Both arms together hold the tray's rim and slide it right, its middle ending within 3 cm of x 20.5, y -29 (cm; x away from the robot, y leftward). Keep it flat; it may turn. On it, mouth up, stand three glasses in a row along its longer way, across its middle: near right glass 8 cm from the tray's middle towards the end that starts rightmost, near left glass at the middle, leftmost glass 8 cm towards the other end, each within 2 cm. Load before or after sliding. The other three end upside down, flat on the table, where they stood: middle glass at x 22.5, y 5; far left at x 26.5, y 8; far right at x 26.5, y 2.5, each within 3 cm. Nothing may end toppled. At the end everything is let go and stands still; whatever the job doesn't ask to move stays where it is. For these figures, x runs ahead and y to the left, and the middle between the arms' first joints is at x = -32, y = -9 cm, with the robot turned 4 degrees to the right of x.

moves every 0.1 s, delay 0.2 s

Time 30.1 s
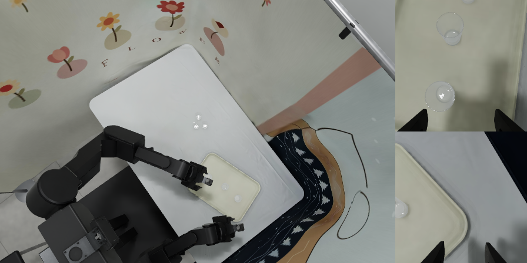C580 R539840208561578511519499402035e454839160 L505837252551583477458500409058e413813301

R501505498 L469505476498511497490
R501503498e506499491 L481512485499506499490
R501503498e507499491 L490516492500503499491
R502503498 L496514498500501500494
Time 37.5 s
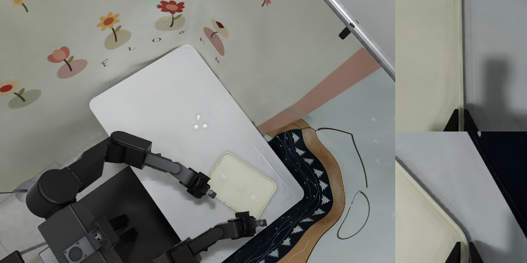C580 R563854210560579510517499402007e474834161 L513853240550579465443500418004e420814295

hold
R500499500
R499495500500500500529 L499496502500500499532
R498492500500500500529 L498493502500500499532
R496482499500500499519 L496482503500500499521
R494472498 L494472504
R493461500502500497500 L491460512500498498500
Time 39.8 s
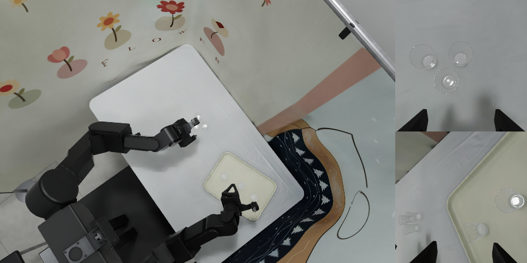C580 R538825245521569570527564428048e475833172 L494836310546584529554500416059e399813305

R498500499e510497487 L498512503
Re510497487 L500507498
R500501495497500498500 L499503496e499499501
L499501496e498498502
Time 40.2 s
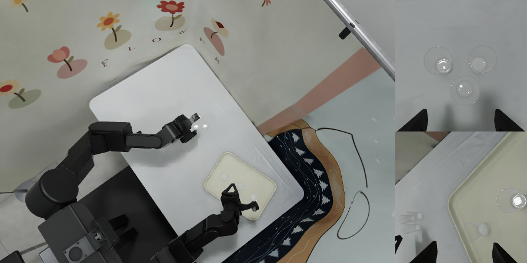C580 R538825244522569569528563428048e478832169 L495839314544584532557502418059e399813305

R497500502 L498501497
R498500501 L498499499
L498499499
L498499500
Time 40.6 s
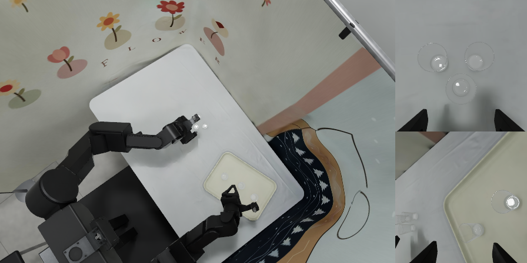C580 R539824243523569569527563427048e479832167 L495840313544584531557500418059e399813305

L498500500
L498500500
hold
hold
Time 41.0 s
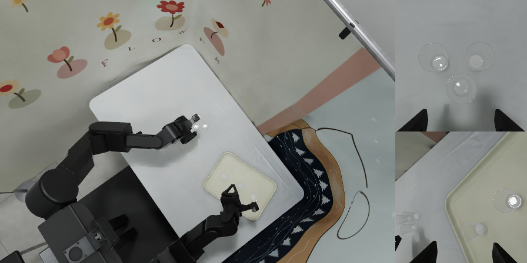C580 R538824244523569569527564428048e480832167 L495840313544584531557500418059e399813305

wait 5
L501502501
L502504501
L503510502
L504514502
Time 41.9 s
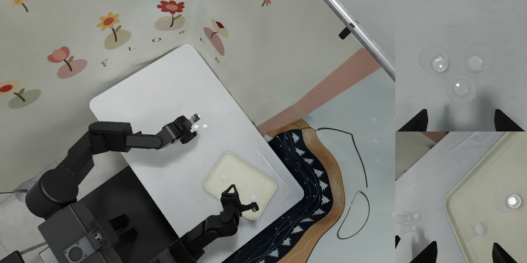C580 R538824244523569569527563428048e480832167 L495840313545584531556500417059e399813306

L506518503
L508520502
L510518501
L510514501
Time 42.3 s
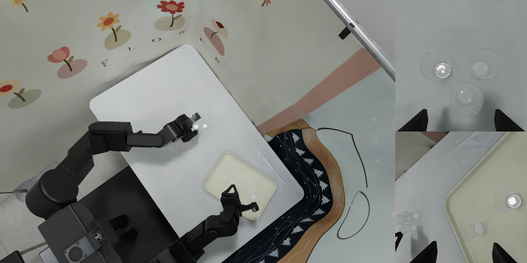C580 R538824244523569569527563428048e480832167 L497844315546583532556501417059e400813305

L508509502
L507506501
L506502500
L506499499
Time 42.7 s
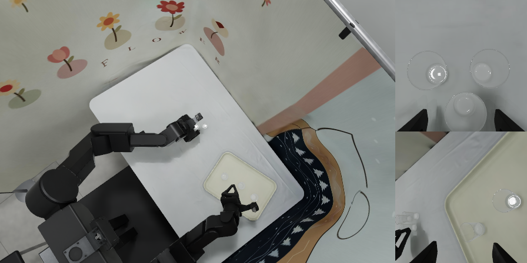C580 R538824244523569569527563428048e480832167 L498849316544584531556501417059e401814304

L507498498499500499495
L507498498499500499495
L506497499499500499490
L506497499500500499490
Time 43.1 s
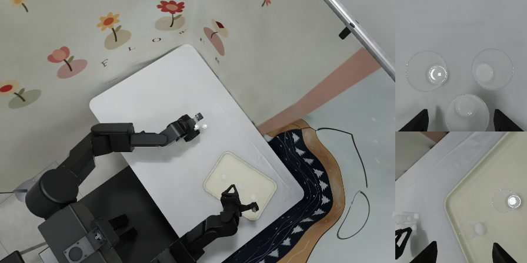C580 R538824244523569569527563428048e480832167 L498849316544584531556501417054e401814304

L504498499500500499490
L502500499500500500490
L501500501500500500490
L500500501500500500490
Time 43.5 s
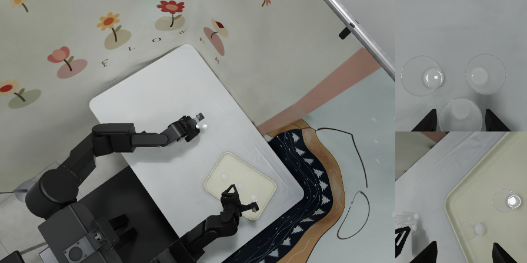C580 R538824244523569569527563428048e480832167 L499849316545584530556500417040e402814304

L500499500500500500490
L500499500500500500490
L501499500500500500495
L501499500500500500495
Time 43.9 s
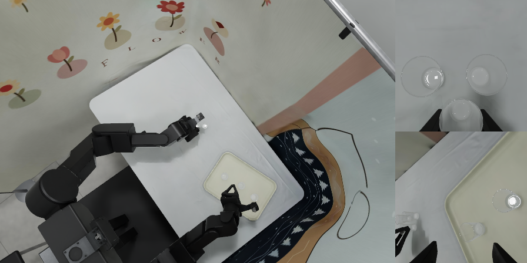C580 R538824244523569569527563428048e480832167 L499849316545584530556500417033e402814304

L501500500500500500495
L500501499500500500505
hold
hold
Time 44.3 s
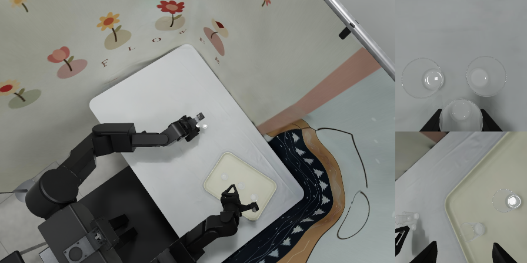C580 R538824244523569569527563428048e480832167 L500849316545584530556500417033e403814304

R499500503502499501500 L499495500
R497500505503499502500 L499490500
R495500510506498504500 L501476501
R492500515509497506500e502499497 L502464501501500497500
R488500519512496508500e500500498 L505459499498499492500
R487503519510494507500 L502462500495498490500
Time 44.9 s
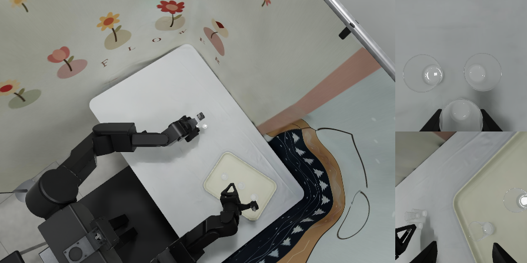C580 R537822247519563575527570434048e479832167 L500845315543585529557499418033e403813304

R489505518511496509500 L501471496489496486500
R486506521513496511500 L503478494485494482500
R484507523513495511500e489504506 L503486489482493480500
R486508521513495511500e493502502 L502499480479495480500
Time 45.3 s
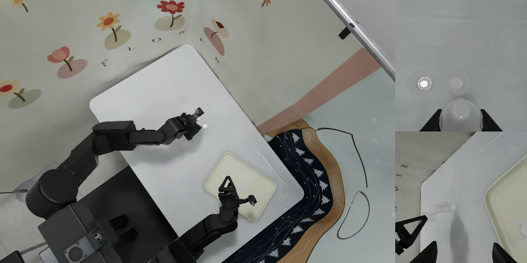C580 R531819256505547588525585453048e478832169 L503828315559578521559476423033e402815302

R488510518510495510500 L502499478479495479500
R486510519511495511500 L501495485480493479500
R485508522513495511500 L502494485480493479500
R484508523512495512500e491502509 L502495484480493479500
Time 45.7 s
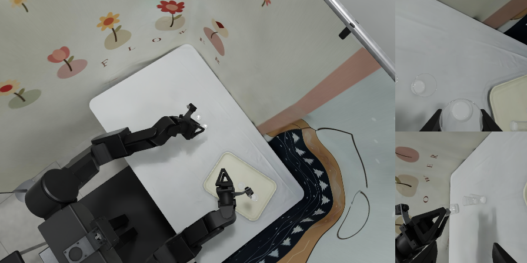C580 R526818264494531595519594470048e475833171 L506826309577563507552442437033e399823293

R487509522511495512500e496500506 L501496484479493479500
R486511521509494509500 L501497485479493480500
R489509523507496508500 L501498487479493480500
R488505526507497507500 L501498487479493480500
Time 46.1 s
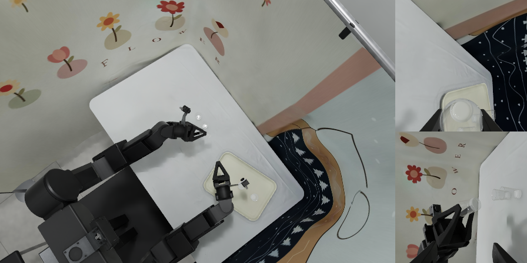C580 R521818272483509598507599492048e472834176 L509821302595532499530411466033e399833273

R490504523505498505500e505497507 L500504489481494484500
R495502520502499503500e512496502 L500507489483495486500
R497503513 L499507493488496491500e493504484
R501502507 L498509495491497496500e490502496
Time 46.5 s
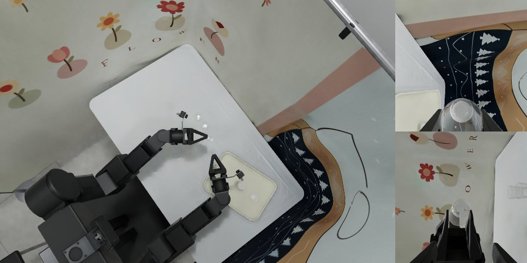C580 R516820281480500598500600500048e471834179 L511816297600503502503400492033e401837258

R501501504 L496510497
R501501503e506498498 L495510499
R501501503e506498498 L495509499
R501502502 L495509499
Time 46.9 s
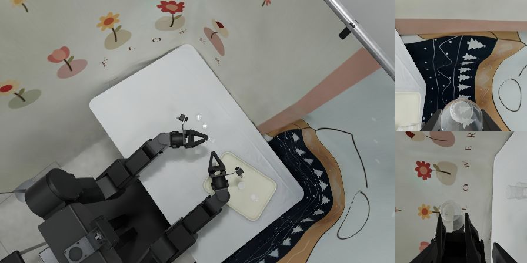C580 R516820282480500598500600500048e473833179 L512816296600498505498400500033e400838254

R502502502 L495509499
R501500502 L496506499
L498502500
hold
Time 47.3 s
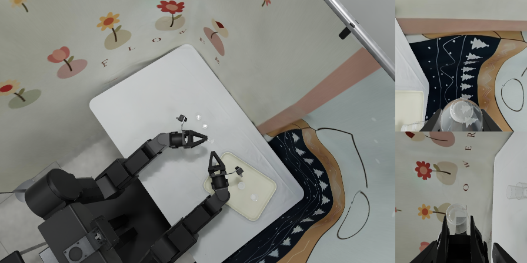C580 R516820282480500598500600500048e474833178 L511818296600500505500400500033e399838254

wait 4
R500499503
R500498505
R499497511
R497496517e512494505
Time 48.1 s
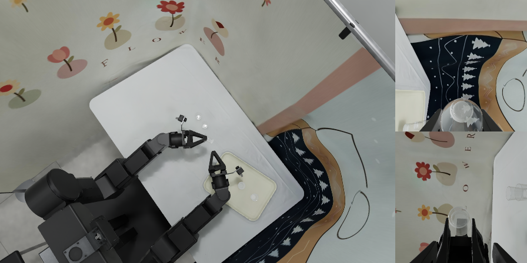C580 R517820283480501598501600499048e475832179 L510818296600500505500400500033e399838254

R494496522e513493507
R493497521
R498501515
R497501514
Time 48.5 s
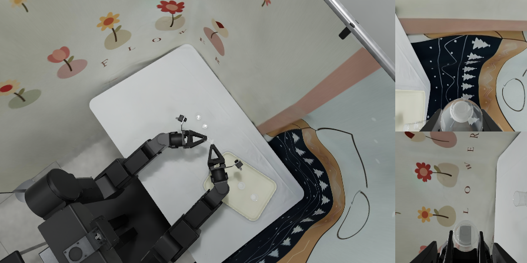C580 R516818290480501598501600500048e478830182 L510818296600500505500400500033e399838254

R494500512e508496503
R494500509e510496499
R496501503
R501503498
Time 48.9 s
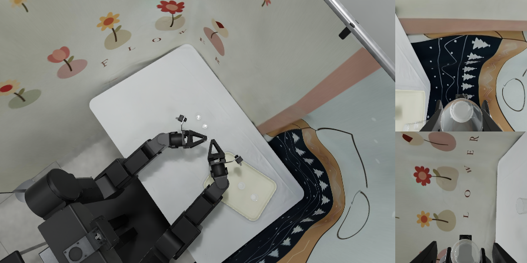C580 R514818296480500598501600500048e480829184 L510818296600500505500400500033e399838254

R502501497500500501495
R501500498500500501495
R501500498500500501490
R501499498500500501490
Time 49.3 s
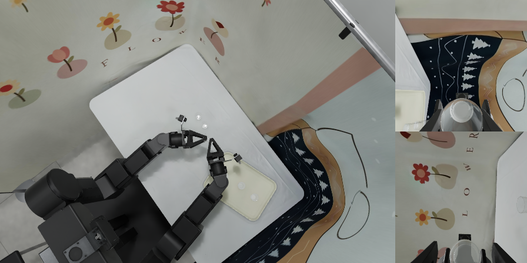C580 R515818295480501598501600499046e481828184 L510818296600500505500400500033e399838254

R501500498500500500490
R500499499501500500490
R500500500500500500490
R500500500500500500490
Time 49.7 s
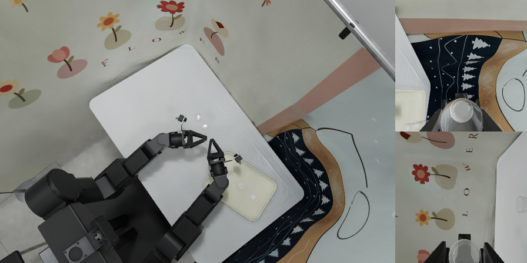C580 R515818295480501598500600499030e482828184 L510818296600500505500400500033e399838254

R500500500500500500490
R500500500500500500495
R500500500500500500495
R500500500500500500495
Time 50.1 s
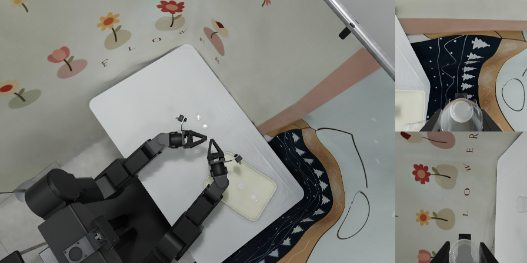C580 R515818295480501598500600499025e482828184 L510818296600500504500400500033e399838254

R500500500500500500505
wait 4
L497500500500500500528
L495501499500500500528e487500512
Re509497493 L487500501502501500518e479500515
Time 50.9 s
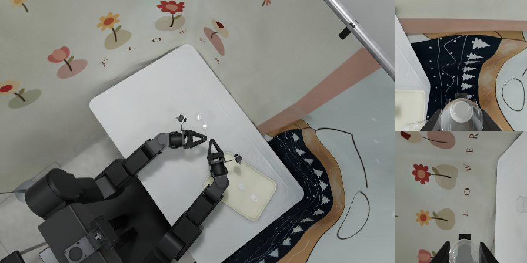C580 R515818295480501598500600499025e482828183 L510818296600500505500400500042e397838256

Re511497492 L480501502506503503500
R498503501498498494500 L477499508508503505500
R496500505498498492500 L477498513512505507500
R492502510496496485500 L479498522520508511500
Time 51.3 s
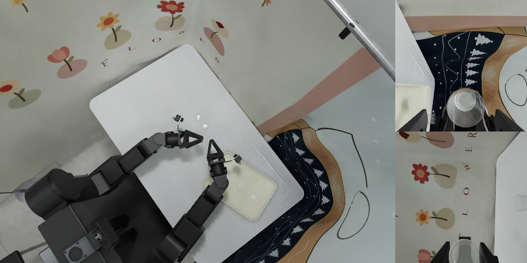C580 R515819295480502598501600499025e484827182 L505820296600503501503400497059e391837261

R489506511494494478500 L483501525524511515500
R487510513492493473500 L488499527526512516500
R485511516491492469500 L493492531527512514500
R482511517490491468500e528477508 L493494530526513515500
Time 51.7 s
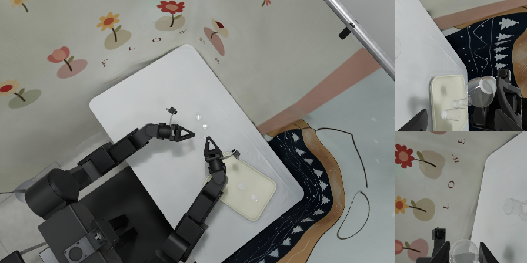C580 R512820298476514596528596493025e489824183 L496824303597523491520407470059e381833276

R483509517491490468500 L491500530526512517500
R483509515491490467500 L490500531526512516500
R484511516491491468500 L491499530525512516500
R480511516491490469500 L491500532525512516500
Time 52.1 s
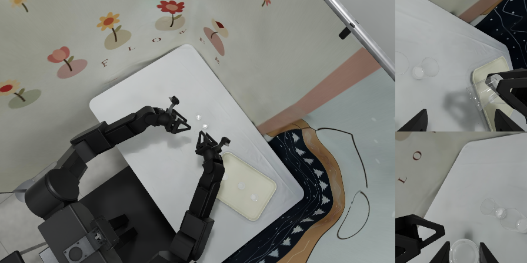C580 R505825306479543588575565487025e499815188 L490825314584552487530435430059e377818300

R480510517491490468500 L491499531525512516500
R480511517492491471500 L490499533525511516500
R477513517493491475500 L491498530524511515500
R482523512494493481500 L494498527520509512500
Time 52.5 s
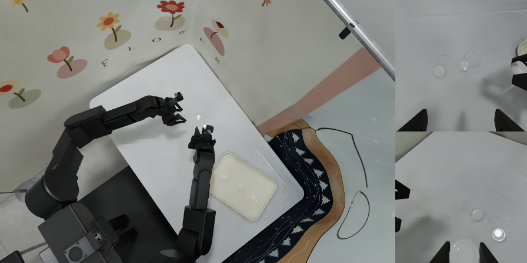C580 R501829311494561579597521491025e504807195 L484827325566575496525472407059e376805313

R487531508495495487500 L496497521516507510500
R494537503496497494500 L498497515510504506500
R496538501 L501494510505502502500
R497534499 L502494508503500500500
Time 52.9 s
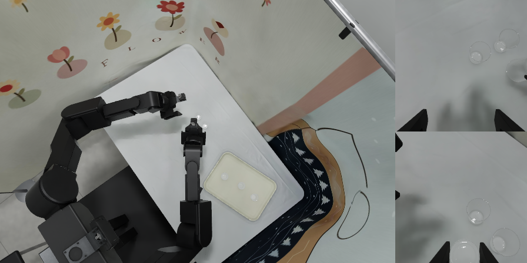C580 R497837315503567574600499497025e504804201 L481829332554584507517497401059e377797319

R496530498 L504493506
R492523498 L504492505
R490518498 L504492505
R491512498 L504492505
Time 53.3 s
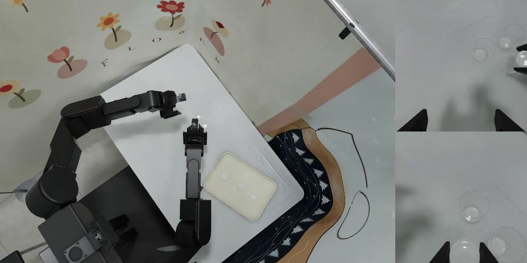C580 R499844316504567574600498496025e503804203 L481829333553584507516498401059e377796320

R492509499 L504492505
R492509499 L503495504
R492509499 L501498502
R491508499
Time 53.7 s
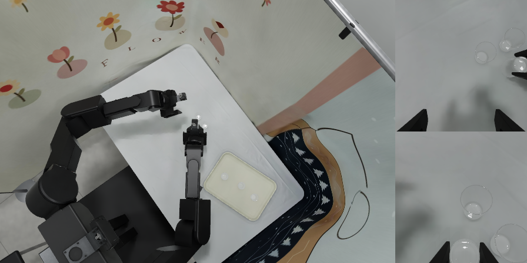C580 R499845316504567574600498496025e502804203 L482828333554584508517499401059e378796320

R493507498
R496504499
R498501500
hold
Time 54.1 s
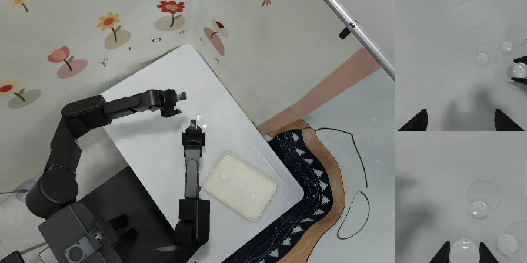C580 R497847315503568574600499497025e502805203 L482828334554584509517500401059e378796320

hold
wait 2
R500495498500500500519
R500490497500500500519
R501479492501500501512 L507502496500506500500
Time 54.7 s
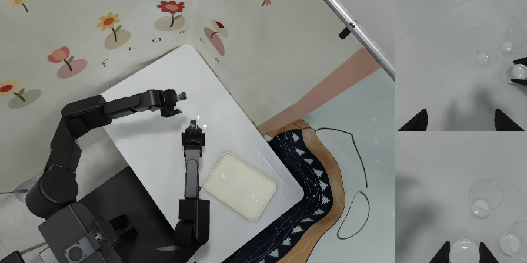C580 R497848315503568573600499497031e502805202 L482828334554584509517500401059e378795320

R504469488 L513505492500510500500
R514463479504502506500 L520513490499512501495
R519460472506504510500 L526522484498515501495
R526466465508506516507 L525527485497512501492
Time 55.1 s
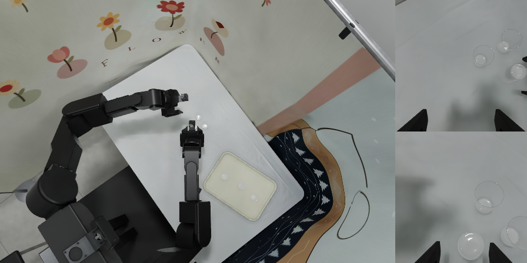C580 R495839311498568573600505497042e504806197 L485828333555584504504503400058e381795321

R525475461509506523507 L519528490498508501500
R529485460509509528500 L510523497499503501500
R530489461509510531500 L506518498
R529490463509510531500 L503510497
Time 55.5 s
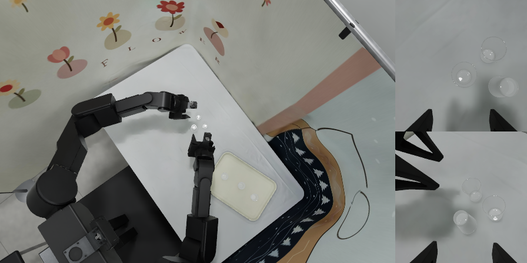C580 R504829298484556581592539490048e507810182 L493837329555583496491501400050e388795321

R529491463509511531500 L503506495
R527491466509510528500 L503503494
R524494469507509525500 L503503494
R518495478505506517500 L502503495
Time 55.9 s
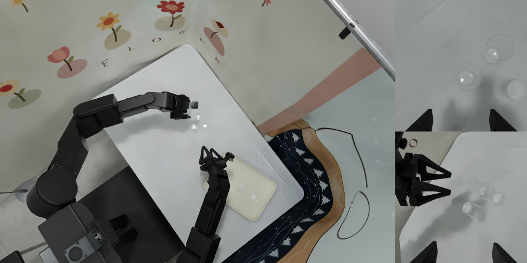C580 R512826286474537589565575488048e503817169 L493839329555584496491501400050e389796320

R514496484503505509500 L502503495
R509496491502502504500 L502503496
R506497494 L501503498
R504499496e497502499 L500502499
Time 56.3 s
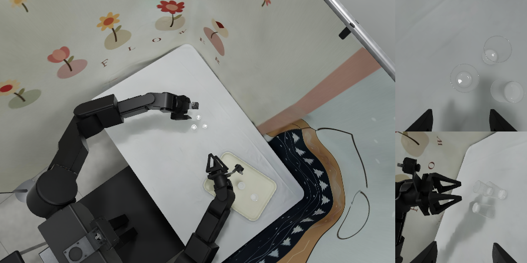C580 R517825279473524593545589490048e498821163 L494839328555584495491500400050e390796320

R505499496e497502499
R504499497
hold
hold
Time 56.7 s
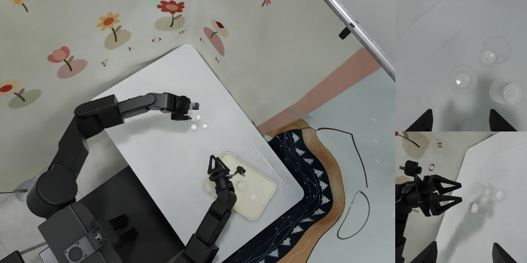C580 R518824278474524593545589490048e498821163 L494839328555584495491500400050e390796320

L500502499
L501504499
L503510498
L504514497
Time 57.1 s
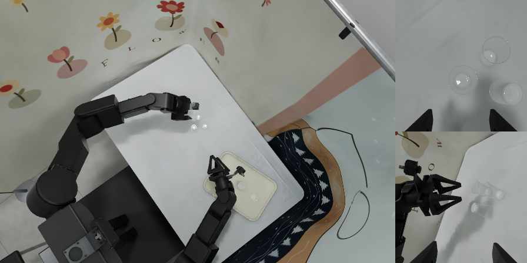C580 R518824278474524593545589490048e498822162 L494839328555583495491500400050e391797320

L506516497
L507516498
L510515499
L512512498
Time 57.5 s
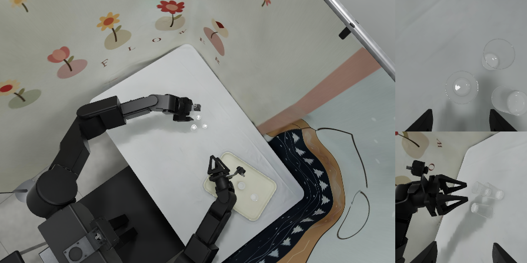C580 R518824278474524593545588490048e498822162 L497845327555583495490501400050e393798319

L514506499
L515500501
L511498502
L508498502
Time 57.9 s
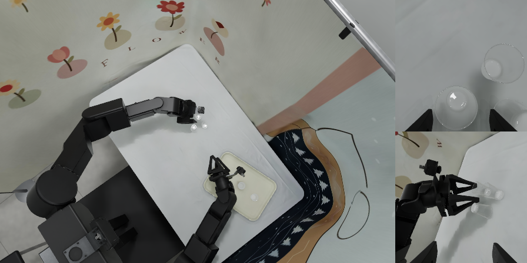C580 R518824278474524593545588490048e498822162 L501849326554584494490500400050e398799317

L504498502
L503497502
L503497501500500500495
L503497502500500500495
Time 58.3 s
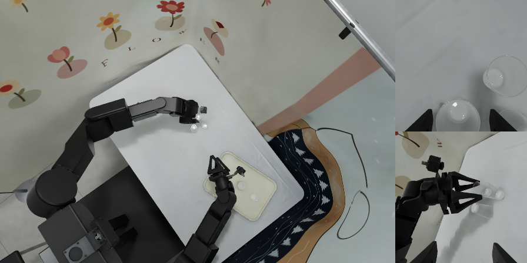C580 R518824278474524593545588490048e498822162 L502849326554584494491499400050e400799317

L503496501500500499490
L502497500500500499490
L501498500500500500490
L500499500500500500490
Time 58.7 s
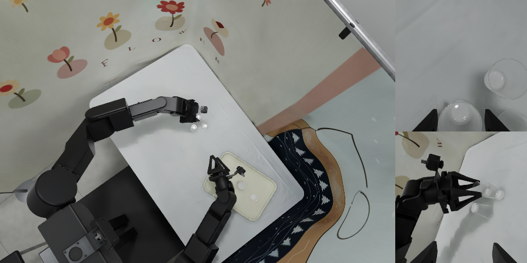C580 R518824278474524593545588490048e498822162 L503849327554584495491500400039e400799317

L501498500500500500490
L501499500500500500490
L501499500500500500495
L500499500500500500495
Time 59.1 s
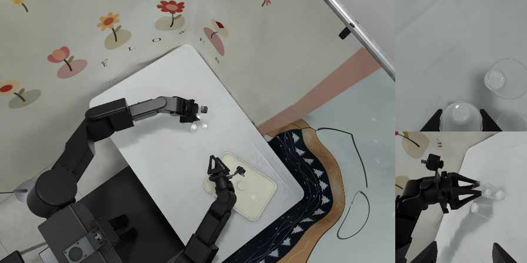C580 R518824278474524593545588490048e498822162 L503849327554584495491500400032e400799317

L501499499500500500495
L500500500500500500505
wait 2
R501500500500501501500 L500494500
R501500500500501502500 L500488500
R500498500501501505500 L501475500
